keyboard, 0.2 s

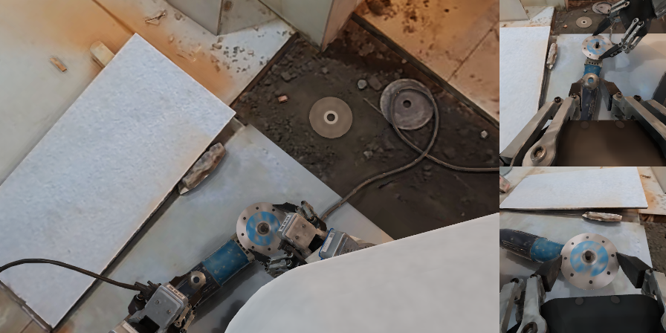R 22 1111 156, -64 68 36, 49 0 87, 83. L -85 1034 62, 43 71 56, 79 0 -61, 27. Camera 1190, 0 97 23, 100 0 0

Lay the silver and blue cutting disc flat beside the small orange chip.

R> r3 s1 x41 L> x27
